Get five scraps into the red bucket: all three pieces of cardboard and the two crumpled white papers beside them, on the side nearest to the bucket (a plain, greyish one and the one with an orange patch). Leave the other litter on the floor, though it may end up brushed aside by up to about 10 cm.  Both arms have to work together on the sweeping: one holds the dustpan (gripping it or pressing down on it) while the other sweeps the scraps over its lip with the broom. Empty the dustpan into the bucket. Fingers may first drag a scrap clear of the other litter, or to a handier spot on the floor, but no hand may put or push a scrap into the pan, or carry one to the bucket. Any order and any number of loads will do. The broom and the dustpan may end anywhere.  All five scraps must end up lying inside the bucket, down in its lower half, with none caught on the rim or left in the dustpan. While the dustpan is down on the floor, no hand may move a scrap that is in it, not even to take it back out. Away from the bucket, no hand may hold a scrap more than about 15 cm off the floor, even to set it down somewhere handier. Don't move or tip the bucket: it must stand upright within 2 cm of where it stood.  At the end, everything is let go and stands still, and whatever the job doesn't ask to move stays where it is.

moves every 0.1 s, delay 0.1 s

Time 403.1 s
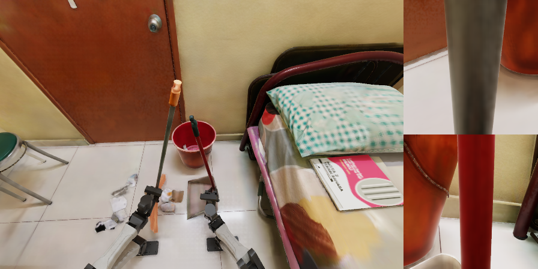C552 R516761343516502599597480484017 L423759339512532594594526479015

L504498502502501497490
L504498502502501497490
L503505499502501497490
L502512496502500497490
L500526491499500498490
R500501500 L498535487497499499490
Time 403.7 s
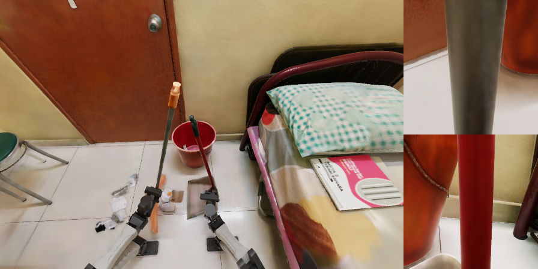C552 R516761343516502599597480484017 L422762338512533594594526479015

L499539486495499499490
L501539485494500500490
L500544483492500500490
L499543484490500501490
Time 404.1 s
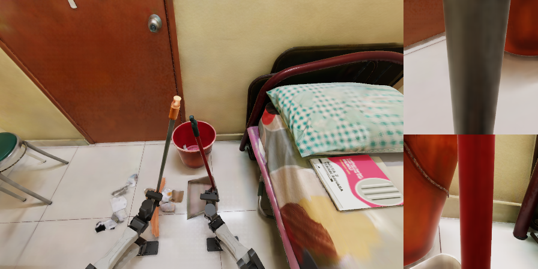C552 R516761343516502599597480484017 L422769335511534593594526479015

L499538486490500501490
L500537486489501501490
L507534486489503499490
L513533486489505497490
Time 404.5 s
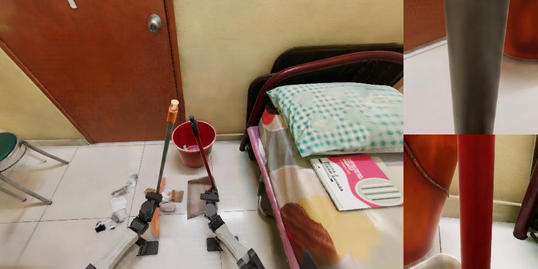C552 R516761343516502599597480484017 L422769335511531595595526481015

L527530487490503497490
L539527489491502497490
L533523490493501497490
L530520492493497497490
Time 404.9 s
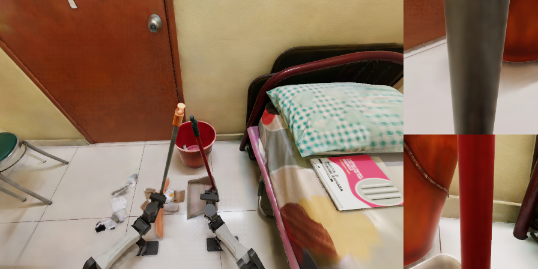C552 R516761343516502599597480484017 L432770334515531594594526477015

L531520492493495497490
L526520492493497498490
L530515493495497497490
L532516492495496496490
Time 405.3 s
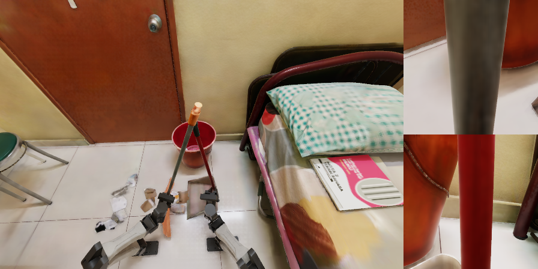C552 R516761343516502599597480484017 L440770335511530595595525481015

L528517492495497496490
L533515493495497496490
L535514494495496495490
L531514494495498496490
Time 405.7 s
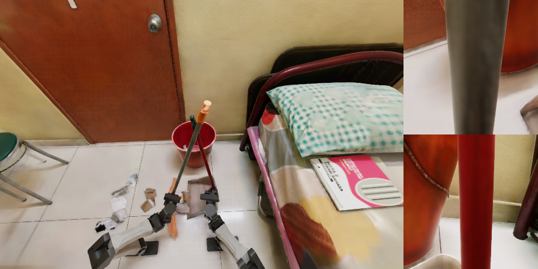C552 R516761343516502599597480484017 L450770334507530595596524486015

L532514493495499495490
L530513493496498495490
L534513494496499495490
L535513494496500495490
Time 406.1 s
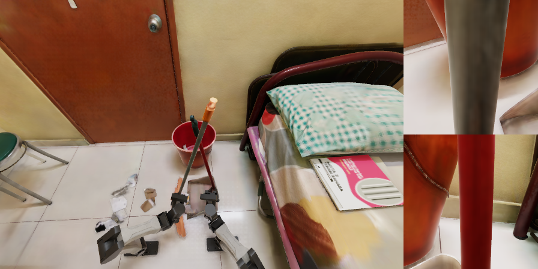C552 R516761343516502599597480484017 L460770334506529596597522488015

L516516494495499500490
L500519495495497505490
R496500500 L493520494495498506490
R493500499 L492520494495499507490
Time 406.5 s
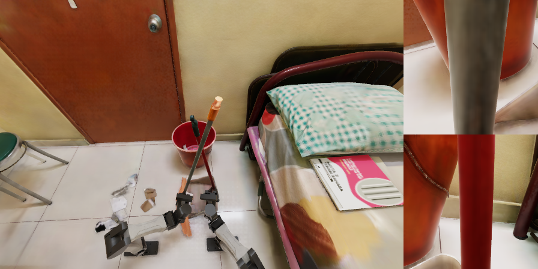C552 R516761343517502599597480484017 L465769335504529596597520490015

R485499499 L492520494495499507490
R479498499 L493520494495500507490
R476497499 L491521494494499508490
R472497499 L491521494494500508490
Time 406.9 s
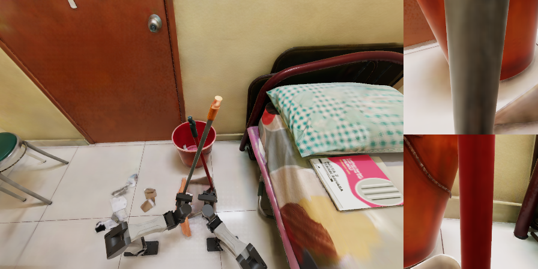C552 R513762342518501598596480482016 L464769335503528596597521491015

R478497499 L494506496496500504490
R484498500500497501490 L498491498498500499490
R488500501500496501490 L502478500500500495490
R490500501499496501490 L495473499501501493490
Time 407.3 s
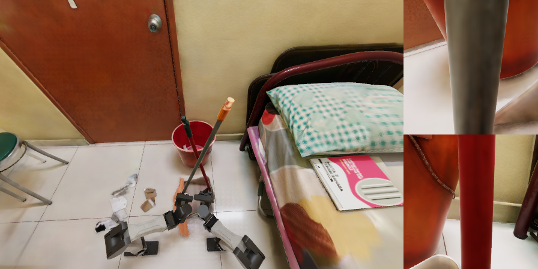C552 R509761342521500598596480480016 L462769334499529596596526492015

R492500501499496500490 L486469499502503492490
R493499501500496500490 L473473499502504492490
R493499501500496500490 L462483499500504495490
R495498501500496500490 L458498501499505500490
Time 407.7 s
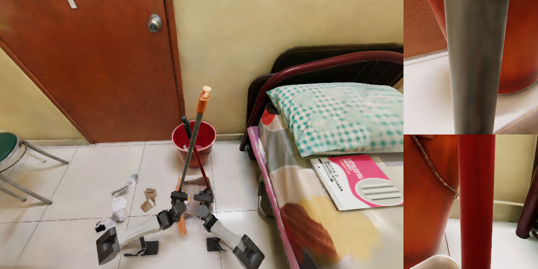C552 R508762342520501598596480480016 L455758335503525597598516493015

R497497501500496500490 L461507505497506503490
R497497501500496500490 L464510509497507505490
R497497501500496500490 L467508513497507504490
R497498501500497500490 L469505515498508503490
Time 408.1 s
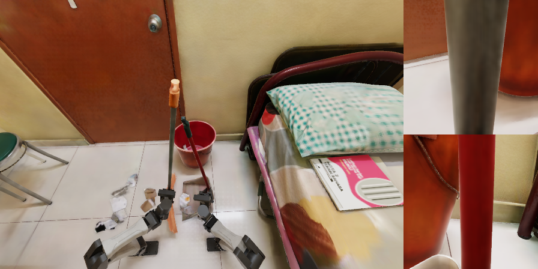C552 R508762342519501598596480482016 L439758338502527596598518493015

R497498501 L471502516499508502490
R497498501 L471502514499509501490
R497498501 L473501512500509500490
R497498501 L473501507500509500490
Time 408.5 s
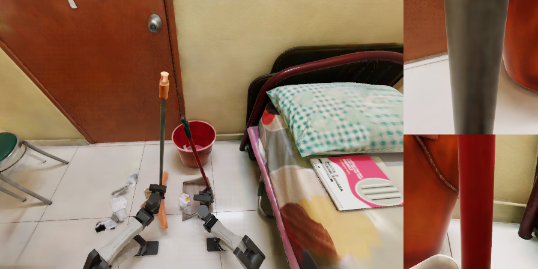C552 R508762342518501598596480482016 L424758344501530595598520493015

R497498501 L473501503501509499490
R498498501 L472502499501509499490
R498498501 L471503497500509499490
R499498501 L472504496500509500490
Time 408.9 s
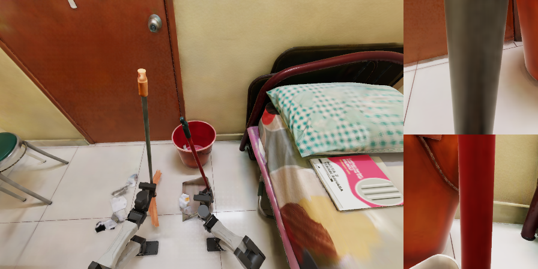C552 R507761342517501599597480484016 L410757345501528596598519494015

R499498501 L472506495499510500490
R499498501 L473509494498510500490
R499498501 L473509493498510500490
R499498501 L478510491498511500490
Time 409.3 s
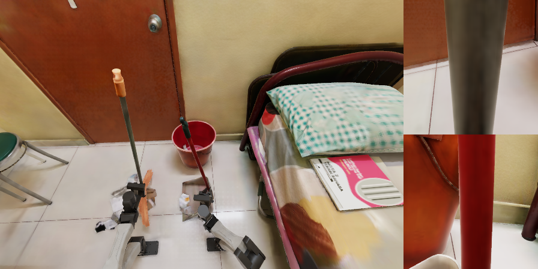C552 R507761342516501599597480484016 L395757345499528596598519495015

R499498501 L484510490498512501490
L492510491498512501490
L497510491498512501490
L499511492499510501490
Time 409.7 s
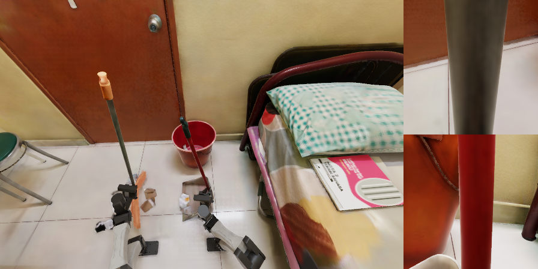C552 R507762342516501599597480484016 L386757342502528596598520492015

R500498501 L499511492499509500490
L501511493498508500490
L502510494498507500490
L503510495498506500490
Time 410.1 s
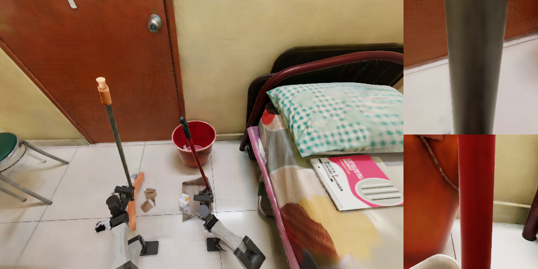C552 R507762342516501599597480484016 L382758340504528596597523489015

L502510495498506499490
L503507496498505498490
L504505497498505498490
L507504498498505498490
